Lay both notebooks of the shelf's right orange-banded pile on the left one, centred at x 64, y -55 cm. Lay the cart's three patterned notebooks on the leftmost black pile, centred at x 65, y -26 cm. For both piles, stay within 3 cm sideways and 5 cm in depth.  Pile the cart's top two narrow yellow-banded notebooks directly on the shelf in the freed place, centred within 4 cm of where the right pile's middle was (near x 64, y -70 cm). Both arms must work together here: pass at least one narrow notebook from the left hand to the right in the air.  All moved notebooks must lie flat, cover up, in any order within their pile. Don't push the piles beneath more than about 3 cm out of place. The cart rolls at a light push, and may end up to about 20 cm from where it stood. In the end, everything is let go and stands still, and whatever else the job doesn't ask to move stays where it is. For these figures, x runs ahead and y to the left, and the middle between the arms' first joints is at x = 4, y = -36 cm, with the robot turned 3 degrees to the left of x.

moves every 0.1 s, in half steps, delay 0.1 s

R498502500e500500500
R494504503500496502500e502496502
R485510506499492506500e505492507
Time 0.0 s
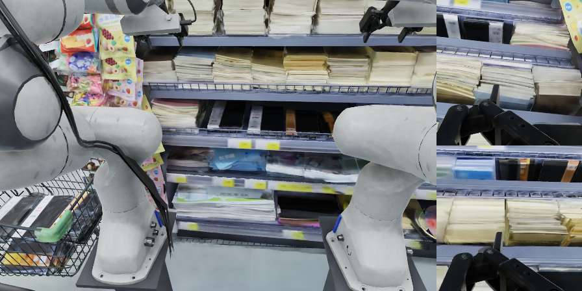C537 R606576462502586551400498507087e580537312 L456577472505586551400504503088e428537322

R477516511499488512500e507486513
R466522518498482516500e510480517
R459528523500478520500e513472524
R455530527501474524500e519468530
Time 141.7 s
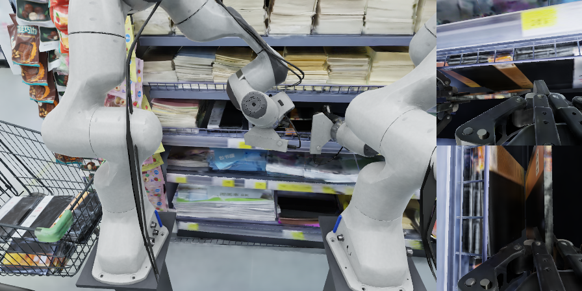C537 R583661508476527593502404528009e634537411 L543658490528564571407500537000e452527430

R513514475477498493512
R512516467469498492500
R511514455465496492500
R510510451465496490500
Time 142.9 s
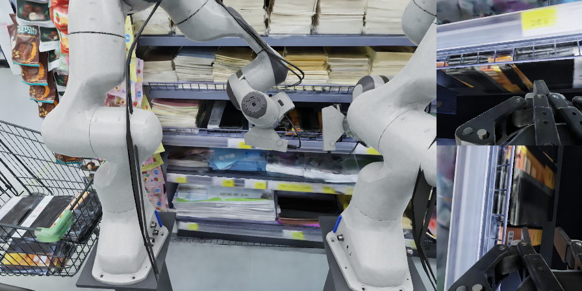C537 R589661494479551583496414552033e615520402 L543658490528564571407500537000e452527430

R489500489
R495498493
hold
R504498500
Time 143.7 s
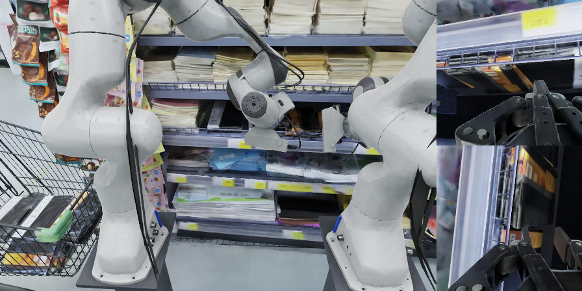C537 R588661493477551583496414551033e615520401 L543658489528564571407500537000e452527430

R504498500509492491500
R510496499520484480500
R519496496528480471506
R527500491532478466506
R529502489535478464507
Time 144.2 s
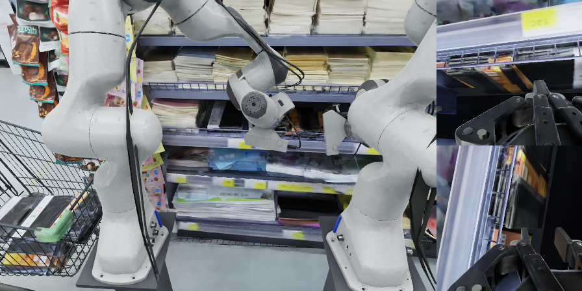C537 R588658493474544586486410542036e616520401 L543658489528564571407500537000e452527430

R527504491535476464500
R525508493532478466506 L529502509
R525510495530480469500 L556504517
R521512496525484473500 L574508523
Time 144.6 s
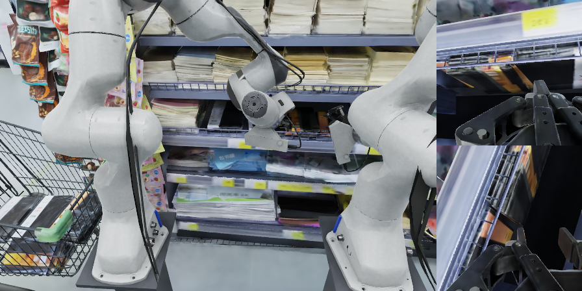C537 R591656492468534589467409523044e620522400 L544657490528564571407501536000e453528431

R522512499525486473500 L587514528
R524512501527486473500 L593522535
R524512503525486475500 L586526538
R530514506526486471505 L583530544
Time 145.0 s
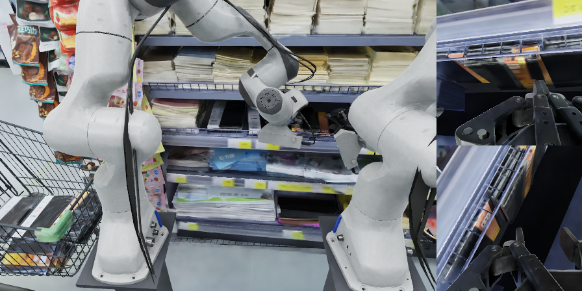C537 R592655490463526589456411508045e625524400 L556657492530564571407502537000e457532434

R534514506528484467505 L580534552
R539516507523488460507 L565538560
R547520508515492457500 L551540566
R551522508502502452505e471486509 L536542571
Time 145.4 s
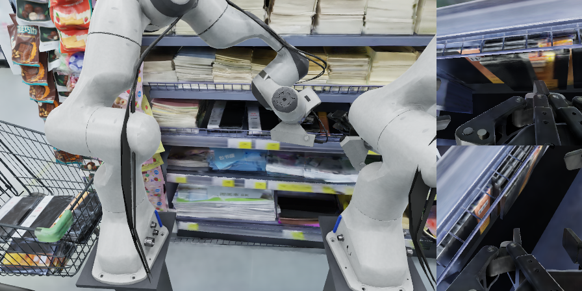C537 R594655490459521589444417494052e628526400 L566659497530564571407502537000e462540440

R556522507492506449500e441468507 L530542572
R560522505483512444500 L524532553
R560516505479514441500 L518522534
R558510505477514441504 L516514518
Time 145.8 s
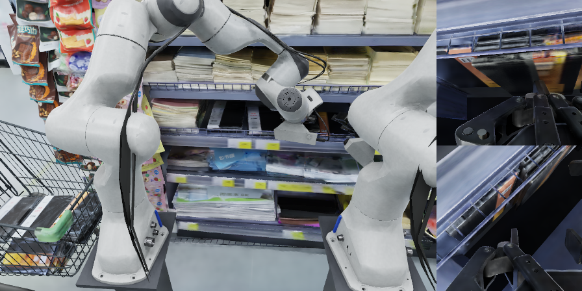C537 R601657491467530589429430497056e624524400 L569664505528565571407502536000e464546444

R554506500475514441500 L513506512
R553506498475514441506 L511508511
R549506496477514443500 L507514511
R537504496481510455500 L505516511
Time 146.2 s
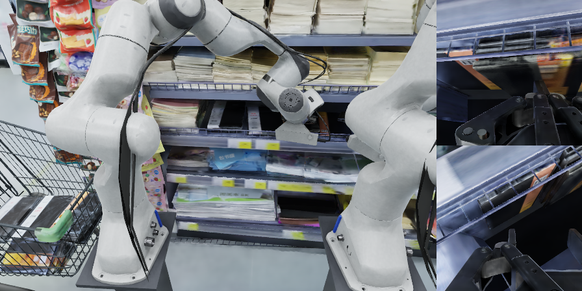C537 R608658492483547587414450510062e611518399 L570665506528565571407502536000e465548445

R532506498482508462500 L503518510
R530506500484506466500 L503516510
R530508504484508468500 L505514511
R528508505485508470500e475498511 L505512509
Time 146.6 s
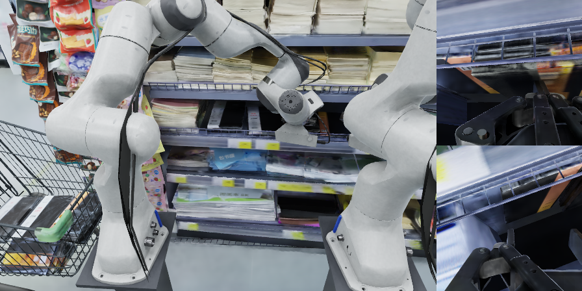C537 R613658491495554584407466516063e605516398 L570667506528565570407501536000e465550446

R519508506488504478500e478500514 L505516509
R513506506490502485500 L505520509
R512506503491502489500 L503522508
R514506504493502491500 L503522508
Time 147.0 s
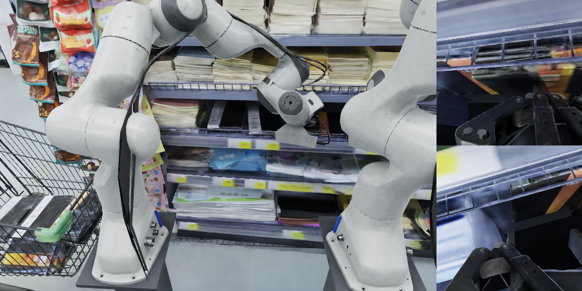C537 R614659491500557582405474519063e602515399 L570668506529565570407501537000e465550446

R514508502493502491500 L501522508
R512508501493502491500 L501522508
R508508501495502493500 L501522508
R504506502 L501522508
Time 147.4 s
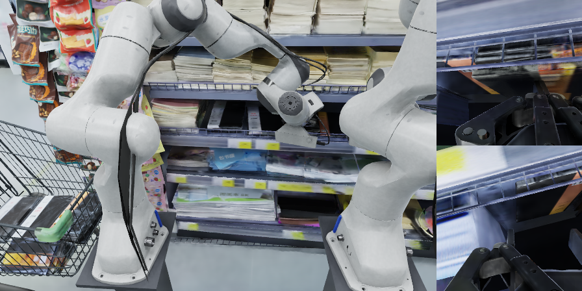C537 R615659491503558581405477520063e601515399 L571668506529565571407501537000e465550446

R500506502 L499522506
R500506500 L499522506
R500504500 L500522504
R500504500 L500522504
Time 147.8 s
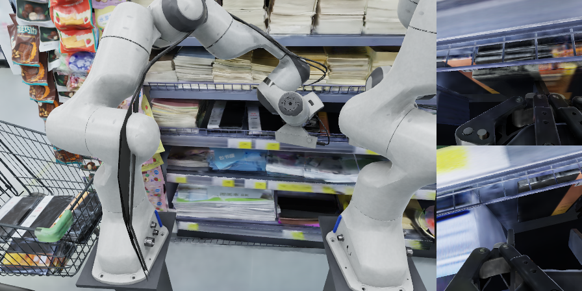C537 R616659491504559581405478520063e601515400 L571668506529564571407500538000e466551446

R500504500 L500522504
R500504500 L500522504
L498522504
L500522504
L500522504
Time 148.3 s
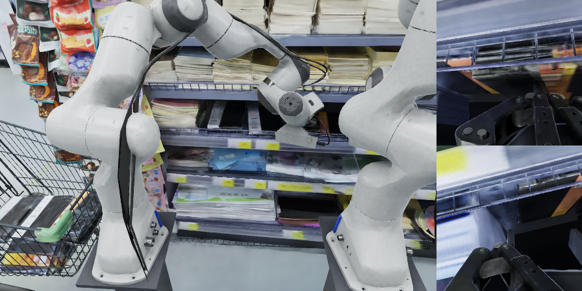C537 R616659491504559580405478521063e601515400 L571668506529564571407500538000e466551446

L498522504
L498522504
L498522504
Re500500500 L498522504
R500502498e498500502 L498522504
R498504496e498500504 L498522504
R495508493498498500500e493500507 L498522504
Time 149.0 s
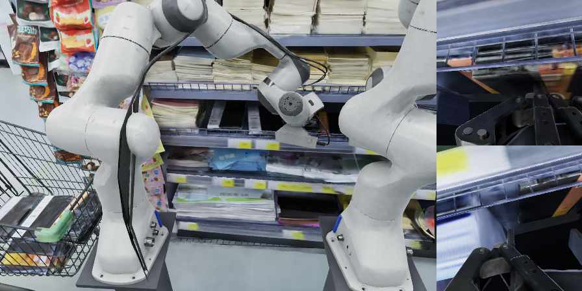C537 R616659491504559580405478521063e601515400 L571668506529564571407500538000e466551446

R489510493e489502509 L498522504
R485512490498498502500e485502510 L498522504
R483514488498498504500e480500512 L498522504
R483514488e478500512 L498522504
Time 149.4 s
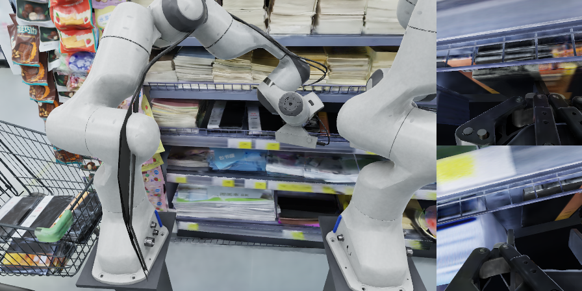C537 R617661490505561579404480521063e600516401 L571668506529564571407500538000e466551446

R482512486497498506500e475500511 L498522504
R482510486497500506500e471498509 L498522504
R480506485499498506500e467498506 L498522504
R480502485499498506500e465496504 L498522504
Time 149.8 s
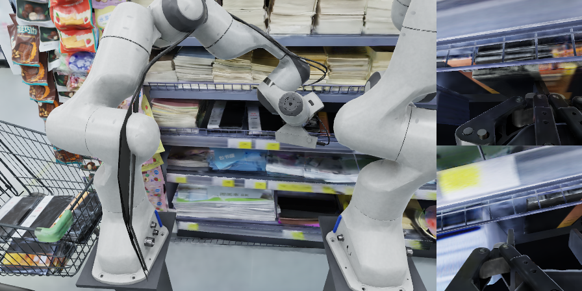C537 R617664489505563578404481522063e598516404 L571668506529564571407500538000e466551446

R480500485501498508500e464496502 L498522504
R479496487501498508500e462496498 L498522504
R479492489503498508500e462494496 L498522504
R479488491503498508500e465494492 L498522504
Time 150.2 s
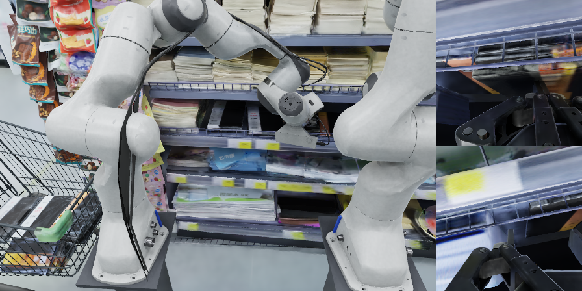C537 R617665487506564576404482523063e593516405 L571668506529564571407500538000e466551446

R477486493505498509500e465494490 L498522504
R476484495505496509500e467494486 L498522504
R476482497507496509500e470492484 L498522504
R474480499507496509500e474492483 L498522504
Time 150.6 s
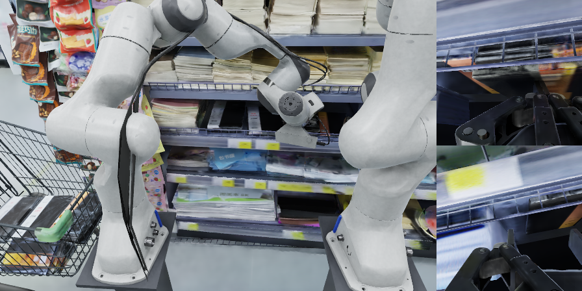C537 R617663487506564577404482523063e588516405 L571668506529564571407500538000e466551446

R474480499507498509500e476492481 L498522504
R474480499507496509500e478492481 L498522504
R472480501507496511500e482494482 L498522504
R474482501507496511500e486494482 L498522504
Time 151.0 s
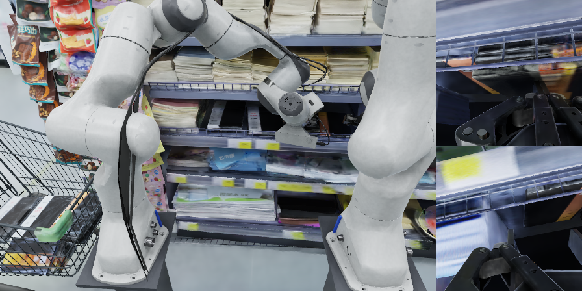C537 R617660488507562578404482522063e584515403 L571668506529564571407500538000e466551446

R474484499507496511500e490494483 L498522504
R474488499505496511500e492494485 L498522504
R474492497505498511500e495496487 L498522504
R474496495503498510500e497496490 L498522504
